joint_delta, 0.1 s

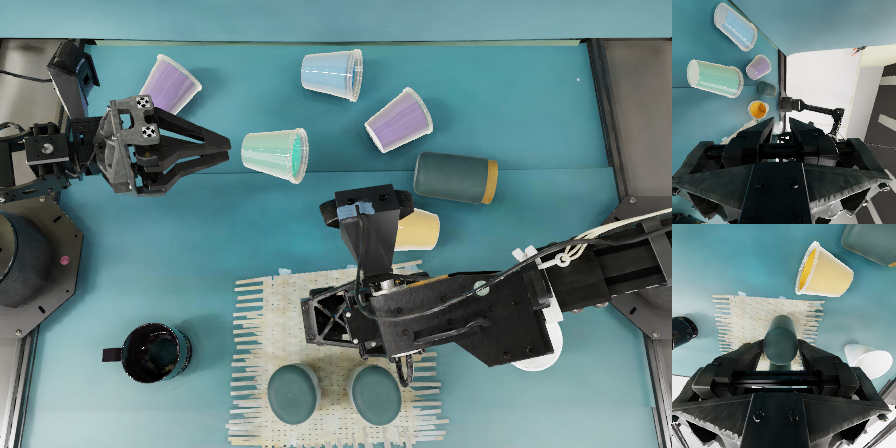R joints 13 18 0 -10 71 97, -69 -34 111, 16 5 -99, 16 -99 -3, 56. L joints 17 -30 65 2 -19 -89, 97 134 203, 27 -92 -28, 2 -29 96, 24. Camera -129 4 677, 28 0 -96, 0 -100 0

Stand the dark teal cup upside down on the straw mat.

R507515504496502508497 L485501487459511521501
